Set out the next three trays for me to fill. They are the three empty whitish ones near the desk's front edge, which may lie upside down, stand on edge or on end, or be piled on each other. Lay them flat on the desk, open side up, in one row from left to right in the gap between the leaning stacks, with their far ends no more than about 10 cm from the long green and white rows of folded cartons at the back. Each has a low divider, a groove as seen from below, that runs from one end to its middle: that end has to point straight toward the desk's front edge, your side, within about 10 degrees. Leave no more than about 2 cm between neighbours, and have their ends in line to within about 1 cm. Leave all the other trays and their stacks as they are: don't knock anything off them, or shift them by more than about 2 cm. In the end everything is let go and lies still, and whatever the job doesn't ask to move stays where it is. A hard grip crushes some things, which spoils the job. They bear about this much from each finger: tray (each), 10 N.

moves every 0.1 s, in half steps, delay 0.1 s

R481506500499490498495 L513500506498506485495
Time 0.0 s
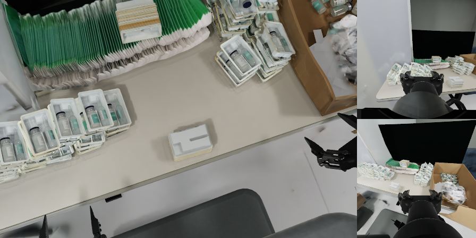C575 R576785324454560565582503557090e639714191 L448780283483526595598501518090e476728130

R464512502498480493495 L527500515495512469495
R449516503499472491495 L528492519495514467495
R443518503497470491495 L528490519495514467495e447514509
R440520505497470491495e557496601 L528494519495514467495e448518511
R438518506499468491495e556490609 L530494520495514467495
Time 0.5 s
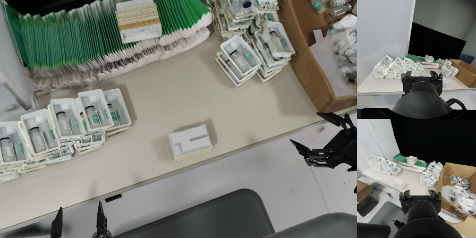C575 R566789325446565554571499571083e647715204 L455780286501533594596473508082e468731131

R439520502497468489495 L528496519495512467495
R441518503497468489495 L526498516495512467495
R440516505499468491500 L526498516493514467495
R443518503497468491500e529472637 L526498518493514467500
R443520503497468489500e521460649 L524498518495512467500
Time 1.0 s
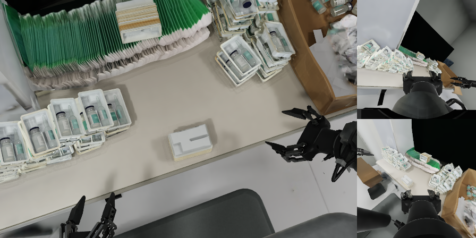C575 R551793325440571537549497587077e656713232 L464779290524534591582443499075e458738137

R443520503500466487500 L524500518493512467500e430514529
R443518503499466489500 L526502518493514467500e415506531
R444518506499468489500 L529504515493514467500
R446520506500468487500 L529504515494512465500
R448522505498466485500 L528502517493514467500e431508540
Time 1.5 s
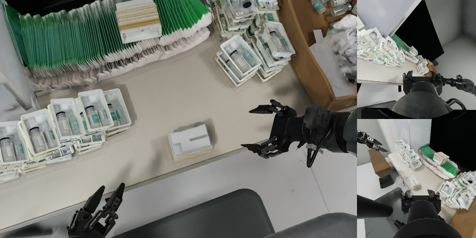C575 R536798326437576519525496597077e655700270 L471778294545527585560420494074e445744145

R451524502498466485500 L528502517493514467500e418500544
R450528499498466485500e401436633 L529506515493514467500
R448528499498466485500 L531506516492514464500
R446526500497466489500 L526504516493512467500e449512549
R467516498500480494500 L513504512498506480500e441488534
